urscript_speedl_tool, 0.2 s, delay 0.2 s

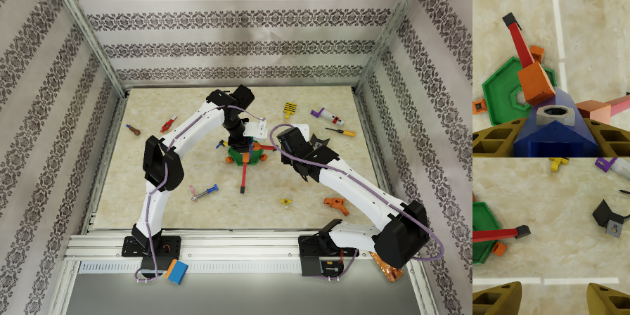R 187 780 456, 9 75 66, 100 -7 -6, 48. L 17 802 503, 35 94 -3, -14 2 -99, 38. Camera 966, -2 87 49, 100 2 0

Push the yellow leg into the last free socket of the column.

speedl(in_tool([0.000, 0.000, 0.000, 0.00, 0.00, 0.00]), a=5) # right
rq_move(123) # right
speedl(in_tool([-0.001, 0.000, -0.001, 0.01, -0.01, 0.00]), a=5) # left
rq_move(255) # left
